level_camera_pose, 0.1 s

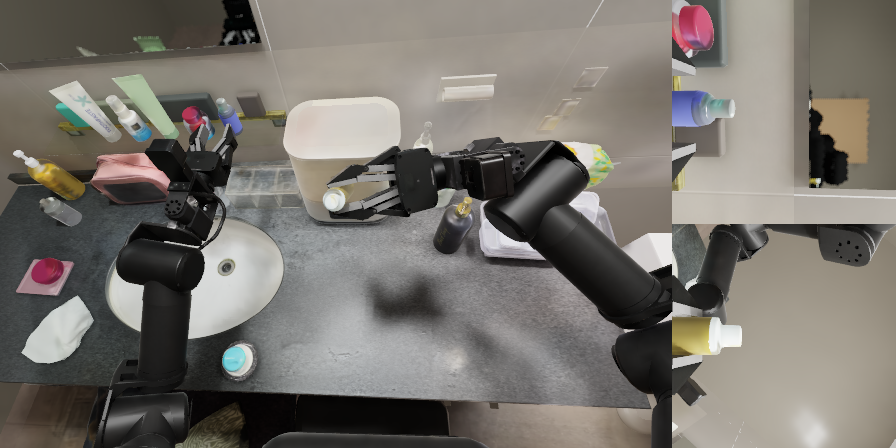R -28 354 228, -97 -3 -23, -16 -65 74, 28. L -299 475 482, 9 -1 100, 100 0 -9, 50. Camera 792, -9 88 46, 100 10 0
R493589307403497477484435574028 L425619371509499600600500491050

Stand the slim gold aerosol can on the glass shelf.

R493588307403497477484435574000 L425619371508499600600500492051
